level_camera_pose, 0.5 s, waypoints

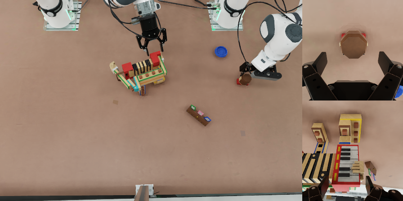R 33 846 529, 23 73 -64, 94 0 34, 70. L 538 958 467, 1 100 -1, -99 1 13, 88. Camera 1050, 1 95 32, 100 -2 0
R508711382523573436594500534070 L635739367501600499401501513088

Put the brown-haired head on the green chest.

R502694389526567430594500535069 L635751366501600500401501513088
